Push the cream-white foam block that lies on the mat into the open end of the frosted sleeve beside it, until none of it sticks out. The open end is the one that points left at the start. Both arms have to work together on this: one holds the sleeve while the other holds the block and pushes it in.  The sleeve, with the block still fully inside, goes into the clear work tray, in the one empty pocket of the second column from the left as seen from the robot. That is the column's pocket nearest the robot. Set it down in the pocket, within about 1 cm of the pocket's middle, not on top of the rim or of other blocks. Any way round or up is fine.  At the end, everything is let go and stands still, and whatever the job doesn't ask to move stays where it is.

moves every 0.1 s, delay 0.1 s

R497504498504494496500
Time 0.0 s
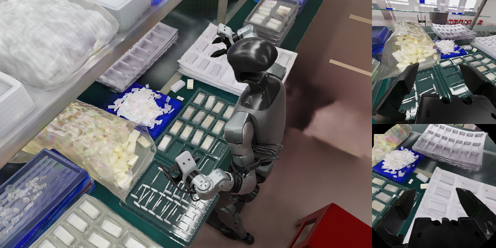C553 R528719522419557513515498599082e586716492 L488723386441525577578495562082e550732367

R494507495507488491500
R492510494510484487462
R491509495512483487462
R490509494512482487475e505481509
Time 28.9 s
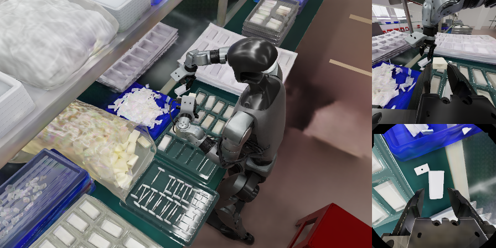C553 R496757503474596498439485577046e549700489 L506736464519514597598504481028e535740394

R496512500
R496516501
R497513500
R497510500
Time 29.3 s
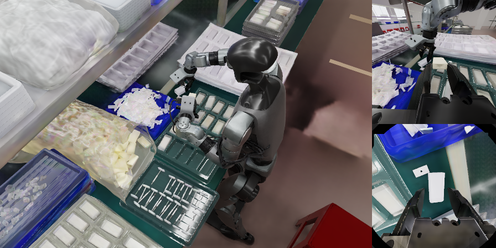C553 R495761503473596498440485578046e548702488 L506736464519514597598504481028e535740394

R497509500
R497509499
R498510500
R498510500
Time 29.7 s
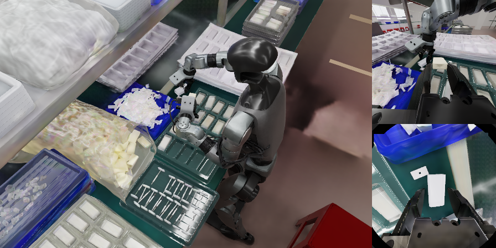C553 R494763503473596498440485578046e546703486 L506736464519514597598504481028e535740394

R498510499
R499507500
R499504500
R500504499
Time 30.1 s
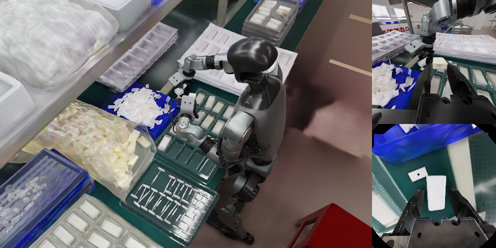C553 R494765503472596497440485578047e545704484 L506736464519514597598504481028e535740394

R500504499
R500504498502498498500
R501504499
R501504498
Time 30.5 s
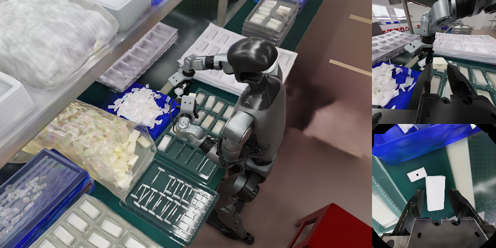C553 R493765503473596498439485578047e544704483 L506736464519514597598504481028e535740394

R501504498
R502504499
R502504498
R502504498
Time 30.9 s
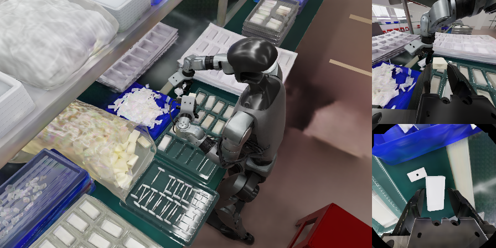C553 R493765503473596498439485578047e544704483 L506736464519514597598504481028e535740394

R502504499
R502504499
R502504499
R502504499
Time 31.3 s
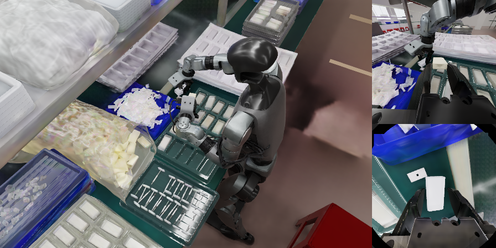C553 R493765503473596498439484577047e544704483 L506736464519514597598504481028e535740394

R502504498
R502504499
R502504499501500499460
R502504499500500499460
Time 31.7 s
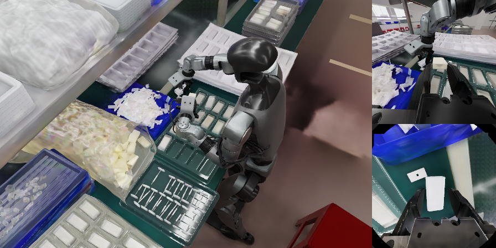C553 R493765503473596498439484577037e544704483 L506736464519514597598504481028e535740394

R502503499500500499464
R502503499500500499464
R502503499500500499464
R508483497500497500490
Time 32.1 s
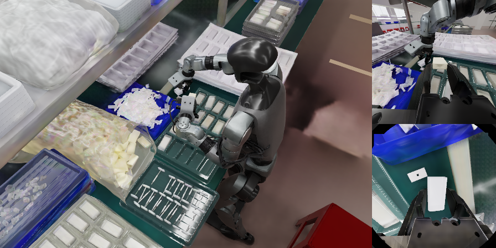C553 R493765503473596498439484577037e546703485 L506736464519514597598504481028e535740394

R513463494499494501490
R515452484496486503490
R510453473493479505490
R512460474493476506490
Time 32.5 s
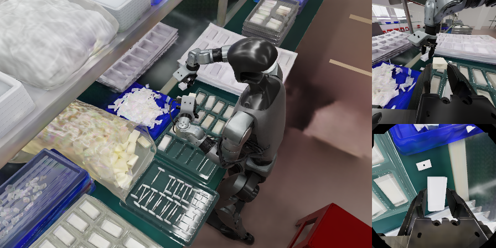C553 R500754502473596494431485570037e555698493 L506736464519514597598504481028e535740394

R514466475493476507490
R517476475492476508490
R519482476492476508490
R510486482495484507490
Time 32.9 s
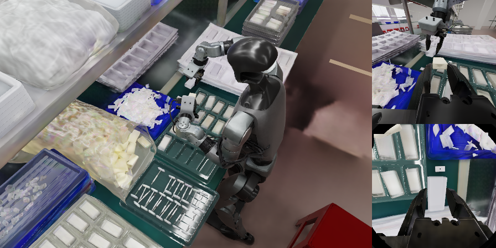C553 R508747496472594479415486551037e565694498 L506736464519514597598504481028e535740394

R507486483496485507490
R507487485496486506490
R510487487496486506490
R503487486497491505490
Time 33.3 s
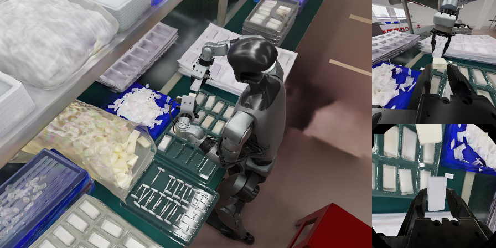C553 R512746491473592471408484536037e570693500 L506736464519514597598504481028e535740394

R498488487498496504490
R494489489499499503490
R494489492499500503490
R493489492499500503490e500502500
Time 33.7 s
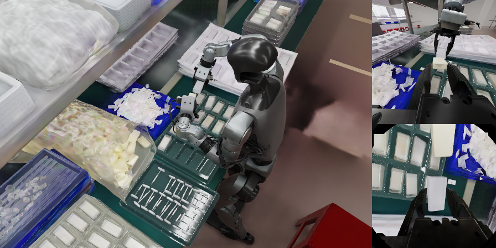C553 R513745487473591468407484533037e571693500 L506736464519514597598504481028e535740394

R493489491499500503490
R493490492500500503490
R494491496501500503490
R495492497500499503490
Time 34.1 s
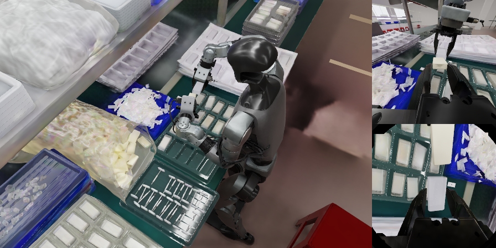C553 R513744484473591468407484534037e571694500 L506736464519514597598504481028e535740394

R494492499500499503490
R494492499500499503490
R495492500500500503490
R495492500500500503490
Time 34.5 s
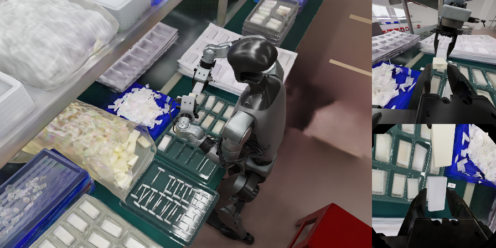C553 R512744484472590467407484534037e571694500 L506736464519514597598504481028e535740394

R496493500
R497496500
R499497500
hold
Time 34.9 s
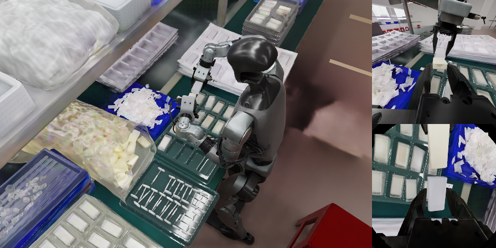C553 R511742484470590467408482534037e571694500 L506736464519514597598504481028e535740394

hold
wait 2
L501499503500501502490
L501498506500502503490
L502499508500502503490
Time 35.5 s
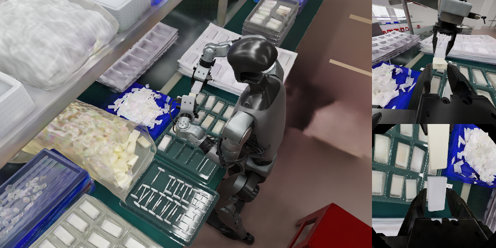C553 R511742484470590467408482533037e571693500 L506735465520514597598506479028e535740395

L502502508
L502503507
L502503507
L504500505
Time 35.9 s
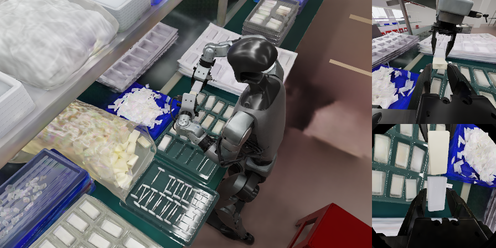C553 R511742484470590467408482534037e571693500 L507736467520515597597507478028e534740396

L505497503
L506495501
L507496499
L505499499503502498490
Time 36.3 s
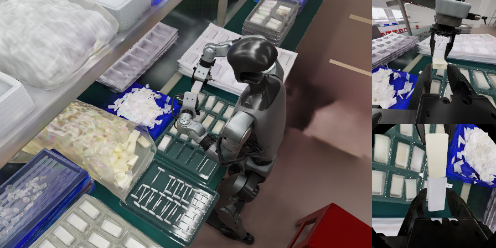C553 R511742484470590467408482534037e571693500 L508734467520515597597507479028e535740396

L502501500507504497490
L501502502509506496490
L501503502508505497490
L501503503507505497490
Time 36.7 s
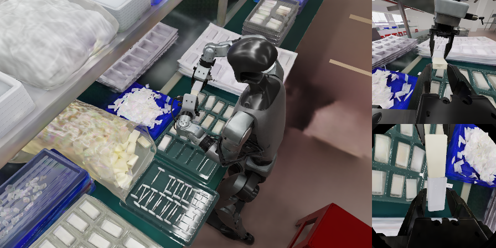C553 R511742484471590468408482534037e571693500 L508735467524508597597506476028e535740396

L500503503507505497490
L501502502506504497490
L501502502505503497490
L501502503504503497490
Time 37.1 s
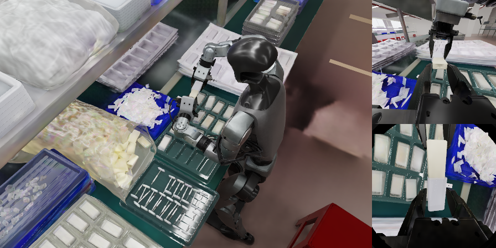C553 R511742484470590468408482534037e571693500 L507736468527501596596506473028e534740398

L501502504504503497490
L500502504505503498490
L500503504505503498490
L500502503504503498490
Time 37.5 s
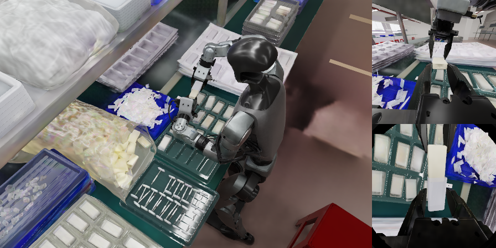C553 R511742484470590468408482534037e571693500 L507738469531496595595505469028e533739399

L501501502502502498490
hold
hold
hold
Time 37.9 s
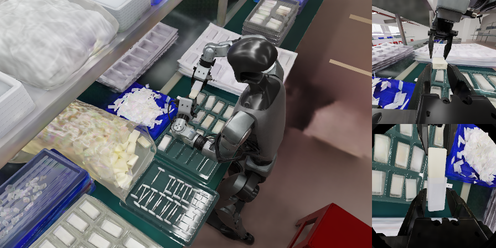C553 R511742484470590468408482534037e571693500 L507738470532494595595505468028e532739400

L503501506
L504502512501500500490
L503503512
L503504513
L503504514500500502490
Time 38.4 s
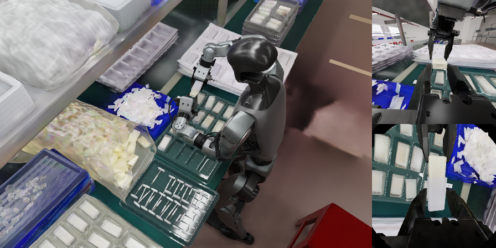C553 R511742484470590468408482534037e571693500 L508739473532493594595505468028e532739402

L503503513
L502502507
L501501503
L501501501500500501514
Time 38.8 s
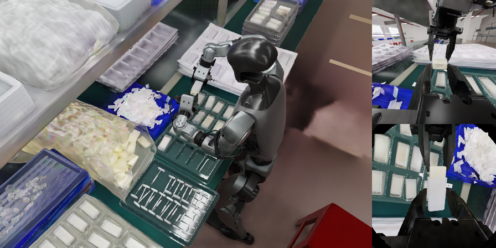C553 R511742484470590468408482534037e571693500 L509739476532493594595506468028e531738404

L501501501500500501512
L501500501500500500511
hold
hold
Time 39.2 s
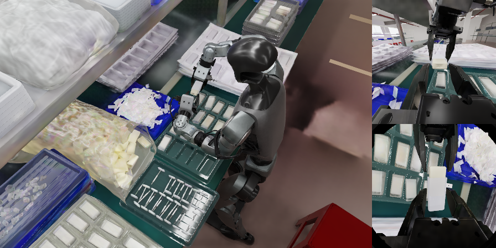C553 R511742484470590468408482534037e571693500 L509739476532493594595506468039e531738404

hold
hold
L498499495
L497498489499501501500
L495497484
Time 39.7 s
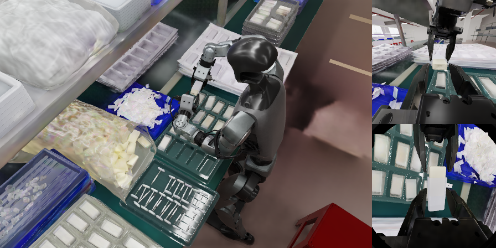C553 R511742484470590468408482534037e571693500 L509739475533494594594507468039e531738403

L495497485
L497497490
L498499495
L499499497500500500460
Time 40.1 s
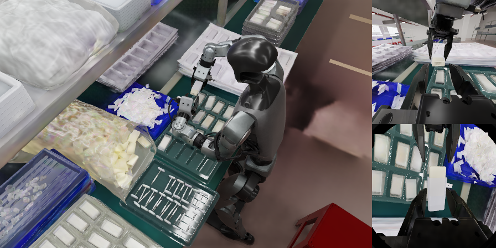C553 R511742484470590468408482534037e571693500 L508738472534494594594507467039e531739401

L498500498500500500460
L499500498500500500474
L499501498500500499493
hold
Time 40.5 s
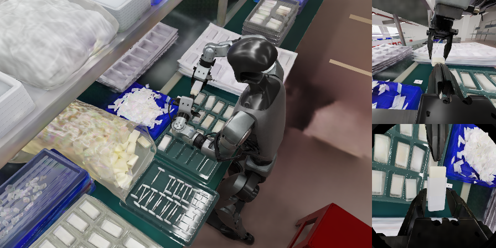C553 R511742484470590468408482534037e571693500 L508738472534494594594507467000e531739401

hold
hold
L502502505
L504503511
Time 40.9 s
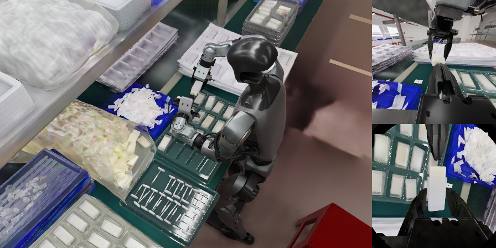C553 R511742484470590468408482534037e571693500 L508738471534494594594506467000e531739401

L505503516
L506503517e496498507
L504502512
L505502511
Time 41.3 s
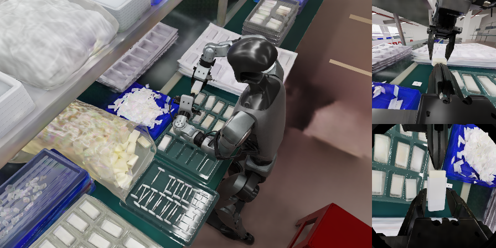C553 R511742484470590468408482534037e571693500 L509740476533494594594506467000e531738403

Re500500500 L503499508e497499502
L503500510
L503500509
L503500507
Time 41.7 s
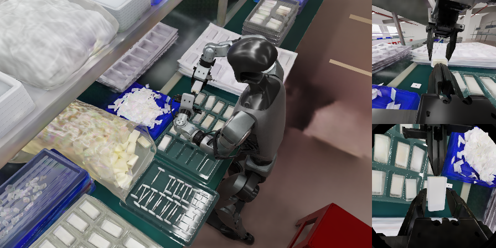C553 R511742484470590468408482534037e571693500 L510740478533495594594506467000e530738403

L502499504
L502498502
L502499502
L500498499
L499497495
L498496492
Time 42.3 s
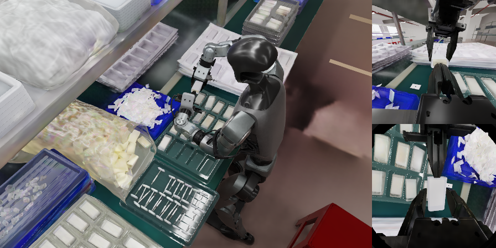C553 R511742484470590468408482534037e571693500 L510740478533494594594506467000e530738403

L497496491
L497496492
L497497493
L498497494
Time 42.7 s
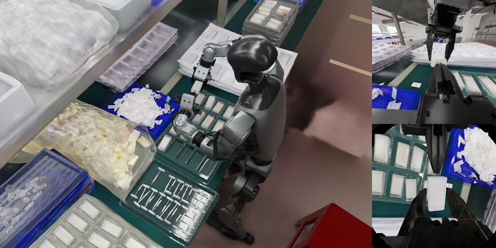C553 R511742484470590468408482534037e571693500 L509739476534495594594506467000e530738402

L498497494
L498498495
L498498495501500500540
L498498495501500500540
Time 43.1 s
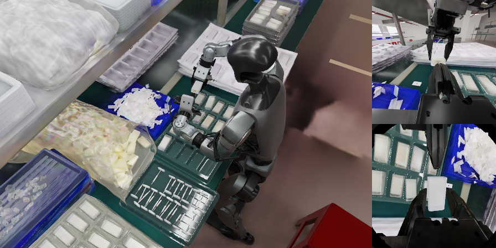C553 R511742484470590468408482534037e571693500 L509739474534494594594506467009e530738401

L497497494501500501534
L497497494500499501515
L497497494
L498498495
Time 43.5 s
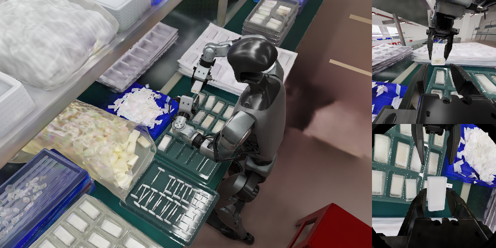C553 R511742484470590468408482534037e571693500 L509738473533495594594507467043e530739400

L498497495
L498498494
L498498494
L498498496
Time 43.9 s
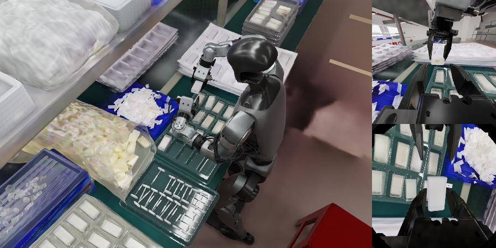C553 R511742484470590468408482534037e571693500 L508738471533494594594507467043e530739399

L499499498
hold
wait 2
L497499498500499499500e499500499
L490500492500497498500e501500497
